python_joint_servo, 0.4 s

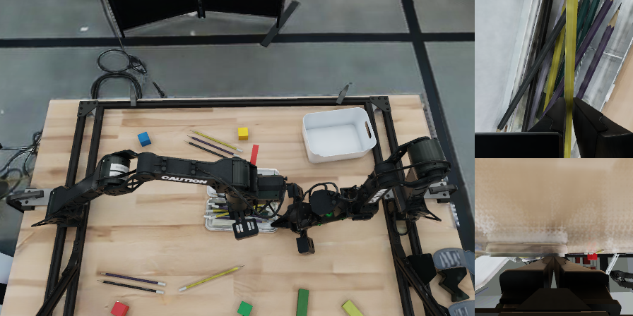R joints 5 106 14 63 1 0, -35 -107 21, -8 87 -49, -100 -9 0, 0. L joints 0 135 117 -70 -2 -13, -2 -5 60, 2 -2 -100, -97 -23 -1, 5. Camera -302 -3 1035, 42 0 -91, -2 -100 -1
right.servo_j([0.094, 1.849, 0.240, 1.092, 0.012, 0.000])
right.gripper.move(0.000)
left.servo_j([0.002, 2.355, 2.043, -1.228, -0.029, -0.225])
left.gripper.move(0.005)

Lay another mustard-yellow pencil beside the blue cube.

right.servo_j([0.096, 1.830, 0.243, 1.035, 0.015, 0.003])
left.servo_j([0.036, 2.330, 2.071, -1.260, -0.028, -0.185])
left.gripper.move(0.000)
